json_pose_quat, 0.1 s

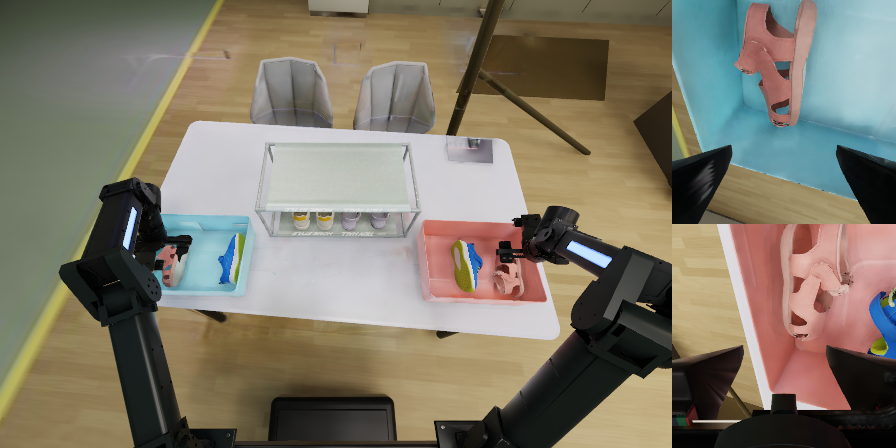R 397 -551 139, 17 -38 -91, 17 92 -35, 75. L 420 490 135, -32 22 -92, 5 -97 -25, 83. Camera 151 -1 859, 45 -1 -89, -2 -100 0
{"right": {"position": [0.397, -0.551, 0.139], "rotation": [0.101, 0.068, 0.975, -0.186], "gripper": 0.075}, "left": {"position": [0.420, 0.490, 0.135], "rotation": [0.120, -0.979, -0.043, 0.158], "gripper": 0.083}}

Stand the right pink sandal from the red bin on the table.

{"right": {"position": [0.401, -0.552, 0.113], "rotation": [0.102, 0.064, 0.975, -0.186], "gripper": 0.072}, "left": {"position": [0.417, 0.498, 0.113], "rotation": [0.118, -0.981, -0.029, 0.153], "gripper": 0.084}}
